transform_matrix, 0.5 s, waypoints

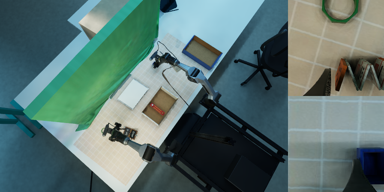R 587 -274 27, 36 3 -93, 6 -100 -1, 36. L 474 430 44, 26 10 -96, 32 -95 -1, 93. Camera 319 238 1218, 13 -16 -98, -78 -63 0
right matrix: 0.931 0.056 0.360 0.587 0.050 -0.998 0.027 -0.274 0.361 -0.007 -0.933 0.027; gripper: 0.036
left matrix: 0.911 0.320 0.260 0.474 0.305 -0.947 0.099 0.430 0.278 -0.011 -0.961 0.044; gripper: 0.093

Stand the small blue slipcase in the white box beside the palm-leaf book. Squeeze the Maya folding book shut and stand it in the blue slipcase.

right matrix: 0.926 0.050 0.373 0.591 0.048 -0.999 0.015 -0.273 0.373 0.003 -0.928 0.023; gripper: 0.000
left matrix: 0.908 0.328 0.259 0.476 0.316 -0.945 0.090 0.431 0.275 0.000 -0.962 0.039; gripper: 0.085
